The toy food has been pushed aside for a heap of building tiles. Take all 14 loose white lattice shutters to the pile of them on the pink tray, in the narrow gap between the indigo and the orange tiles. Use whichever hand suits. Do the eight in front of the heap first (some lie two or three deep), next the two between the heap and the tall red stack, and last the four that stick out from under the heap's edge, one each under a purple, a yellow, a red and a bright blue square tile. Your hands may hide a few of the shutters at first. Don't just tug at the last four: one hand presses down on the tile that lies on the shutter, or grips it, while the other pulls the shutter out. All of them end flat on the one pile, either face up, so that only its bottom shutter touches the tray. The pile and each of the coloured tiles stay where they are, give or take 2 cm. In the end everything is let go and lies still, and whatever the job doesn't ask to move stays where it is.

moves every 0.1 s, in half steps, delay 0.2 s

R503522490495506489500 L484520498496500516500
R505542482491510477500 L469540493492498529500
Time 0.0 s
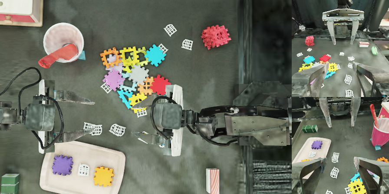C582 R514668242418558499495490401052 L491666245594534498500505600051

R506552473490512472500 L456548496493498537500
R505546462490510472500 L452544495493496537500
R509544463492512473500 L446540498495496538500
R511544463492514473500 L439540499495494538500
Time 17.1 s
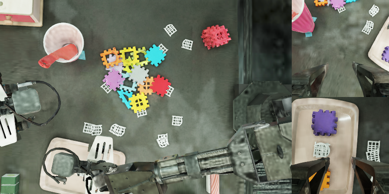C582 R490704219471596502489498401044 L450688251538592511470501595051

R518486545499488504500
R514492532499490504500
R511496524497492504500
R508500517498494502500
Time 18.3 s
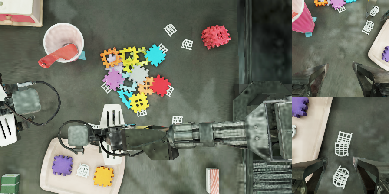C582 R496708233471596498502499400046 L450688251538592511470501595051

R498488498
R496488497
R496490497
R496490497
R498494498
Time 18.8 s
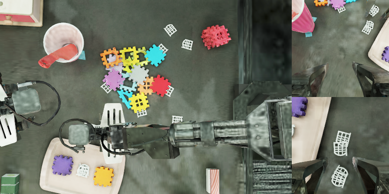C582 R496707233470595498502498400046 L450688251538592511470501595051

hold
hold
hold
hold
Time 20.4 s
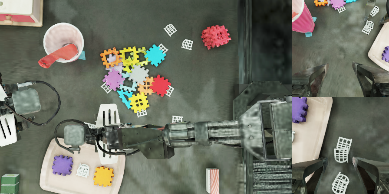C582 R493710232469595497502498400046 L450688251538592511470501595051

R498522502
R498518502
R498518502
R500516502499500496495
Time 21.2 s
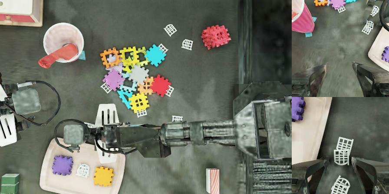C582 R492712232469595497502497400040 L450688251538592511470501595051

R504506503500500498492
R504506503500500498492
R504504503500500498492
R504506503500500498492
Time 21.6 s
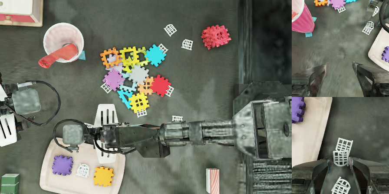C582 R492712232469595497502497400028 L450688251538592511470501595051

R504506503500500498492
R504506503500500498495
R504504503500500498495
R504496503500500498506
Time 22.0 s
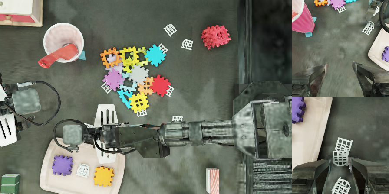C582 R492712232469595497502497400028 L450688251538592511470501595051

R502486502
R500462498
R497438493
R491440491
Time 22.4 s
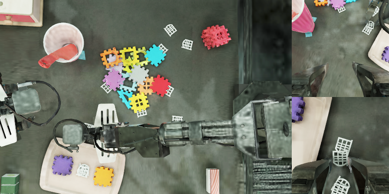C582 R493712233472596497502498400028 L450688251538592511470501595051

R485446490499500510500
R485460492499500510500
R485464490499500510500
R485466490499500510500
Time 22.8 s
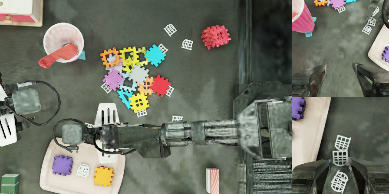C582 R494709233474596498502498400028 L450688251538592511470501595051

R485464490499500510500
R489474492499500506500
R493482493
R497490492
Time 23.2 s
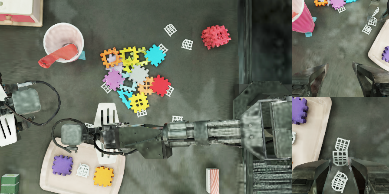C582 R492706233471596498501498400028 L450688251538592511470501595051

R499496494
R499498496
hold
hold
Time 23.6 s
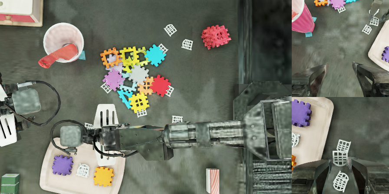C582 R492705232470595497502498400028 L450688251538592511470501595051

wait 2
R492496475500506500500
R483490447500514500500
R479494424500518500500
R480506416500520498500
R486516431501518494500
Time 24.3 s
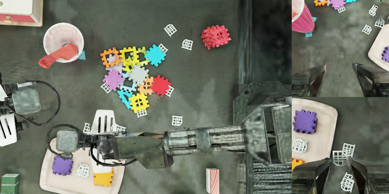C582 R488700225468595499493497400028 L450688251538592511470501595051

R486518441501518494500
R487522450503520494500
R486522454503518496500
R490520460503512496500
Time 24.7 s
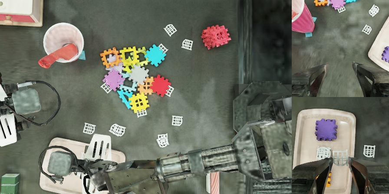C582 R484699211469595503478496403028 L450688251538592511470501595051

R495518477503506496500
R498526488503504496500
R499534492503506496500
R499536492503506496500
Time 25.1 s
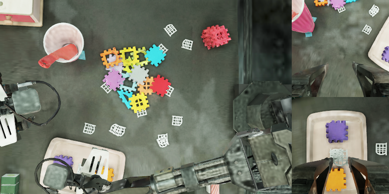C582 R483700206469595504474496404028 L450688251538592511470501595051

R499534490503504494500
R499530490
R503532496
R504536503
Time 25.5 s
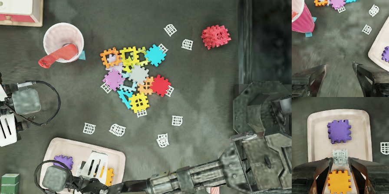C582 R482702204469595505471496404028 L450688251538592511470501595051

R504534503
R502528502
R506528503
R506524503
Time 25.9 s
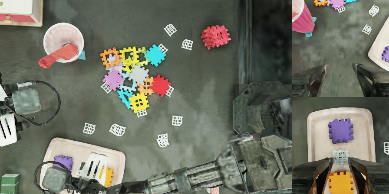C582 R482704204470595505471496404028 L450688251538592511470501595051

R506522503
R505522505
R506522503
R504516503
R504512503
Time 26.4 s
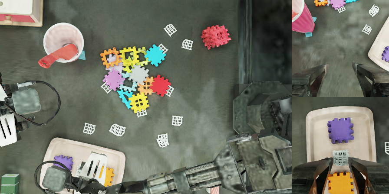C582 R482706204470595506471497404028 L450688251538592511470501595051

R502506502
R502504502
hold
hold
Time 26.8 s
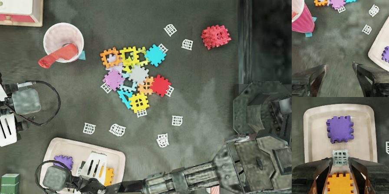C582 R482707204471595506471497404028 L450688251538592511470501595051

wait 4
R502500502500500500514
R502500502500500500508
hold
hold
hold
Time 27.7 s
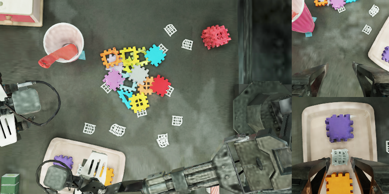C582 R483707204471596506471498404036 L450688251538592511470501595051

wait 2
R503484505
R507466509
R524462530500504502504
R540458546499506504500
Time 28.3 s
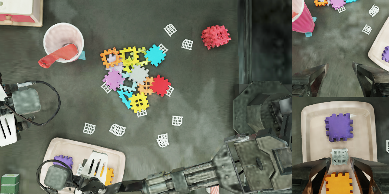C582 R484707205472596507471498404036 L450688251538592511470501595051

R535466552499506504500
R536474558497506504508
R544482561497506504508
R543484555499506504500
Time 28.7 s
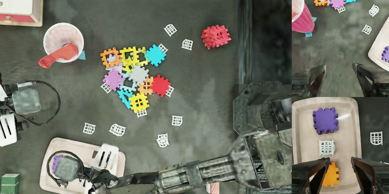C582 R491704212473596507469498405042 L450688251538592511470501595051

R541486552499506504505
R541490550500504502505
R538490548
R527490540500504502500
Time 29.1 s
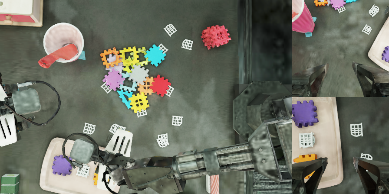C582 R499703221472596508466498406051 L450688251538592511470501595051

R522490531
R519492525
R517494523
R513494522
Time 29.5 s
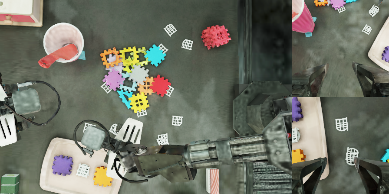C582 R504703227472596508464498407051 L450688251538592511470501595051

R510494518
R510494516
R510494516
R510494518500502502500
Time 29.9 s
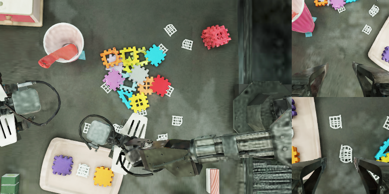C582 R507703230472596508464498407051 L450688251538592511470501595051

R506496513
R503494508
R499494504
R499494504
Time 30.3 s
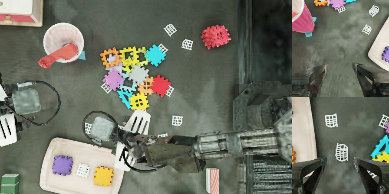C582 R508703231472596508464497407051 L450688251538592511470501595051

R499494504
R499494504
R497496504
hold
hold
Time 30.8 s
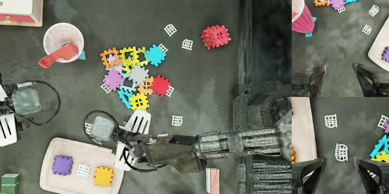C582 R508702232472596508463497407051 L450688251538592511470501595051

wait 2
R496528501
R493554503
R497556506
R503552505
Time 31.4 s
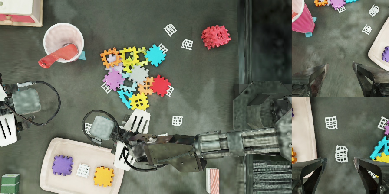C582 R506705232470595508464496407051 L450688251538592511470501595051

R506544503
R508538501
R508534501
R508530501
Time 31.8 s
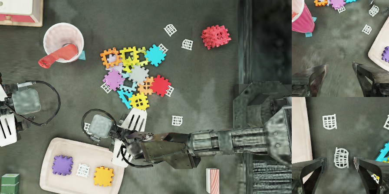C582 R506709232470595508464496407051 L450688251538592511470501595051

R508528501
R508522501
R508520499
R508520501501502496495
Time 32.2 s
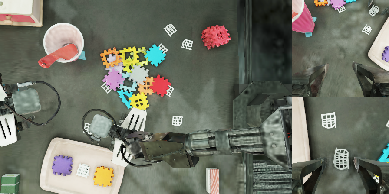C582 R506711232469595508464496407051 L450688251538592511470501595051

R508520499501502496495
R506514501500500498492
R504508501500500498492
R506508499500500498492
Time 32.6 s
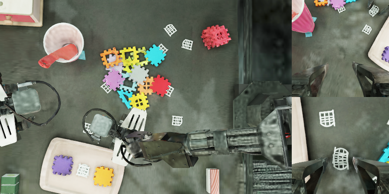C582 R506712232470595508463497407045 L450688251538592511470501595051

R504506499500500498492
R506508499501500496492
R506508501501500496492
R506508501501500496492
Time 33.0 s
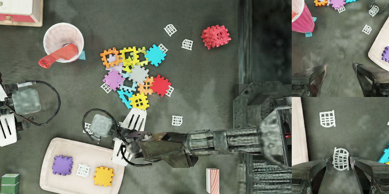C582 R506712232470595508463497407034 L450688251538592511470501595051

R504506501500500498492
R504506501500500498492
R504506501500500498495
R506506503500500498495
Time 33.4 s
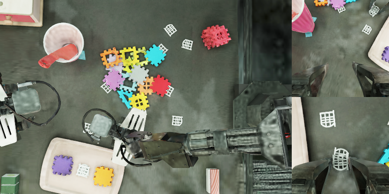C582 R506712232470595508463497407030 L450688251538592511470501595051

R504498501500500498506
R504488501
R500464498
R497440493
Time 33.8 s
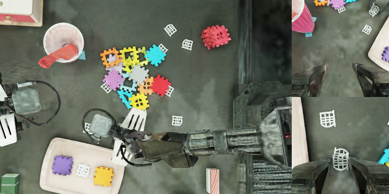C582 R506712232470595508463497407029 L450688251538592511470501595051

R489442494
R481450493499498508500
R481464493499498508500
R479468491499498510500
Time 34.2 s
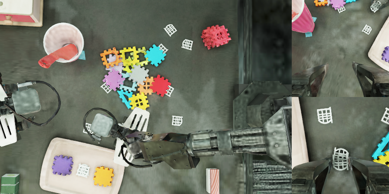C582 R509709233476597509462499407029 L450688251538592511470501595051

R481468493499498510500
R481468493499498510500
R485476494499498508500
R489484494
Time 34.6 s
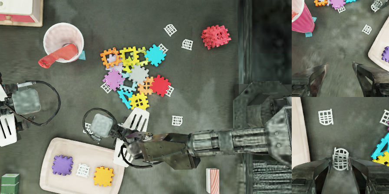C582 R508707233474596509462498407029 L450688251538592511470501595051

R495492495
R497496495
hold
hold
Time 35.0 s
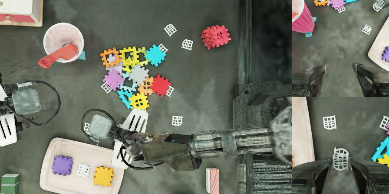C582 R506705232472595509463497407029 L450688251538592511470501595051

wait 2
R481494479500498500500
R462490456500496500500
R464496452
R467508449501494494500
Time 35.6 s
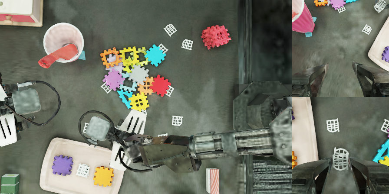C582 R502701229469595508464496407029 L450688251538592511470501595051

R459512448501494494500
R454514443501494494500
R470514459501496496500
R470516459501494496500
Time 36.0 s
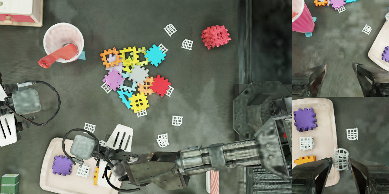C582 R494700218469595506469496405029 L450688251538592511470501595051

R464514456501494496500
R462514454501494496500
R470514457501494496500
R483516475
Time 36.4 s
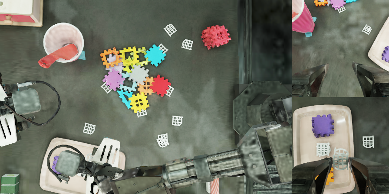C582 R487699211469595505472496404029 L450688251538592511470501595051

R488522484
R488528486
R488530484501498496500
R492528487
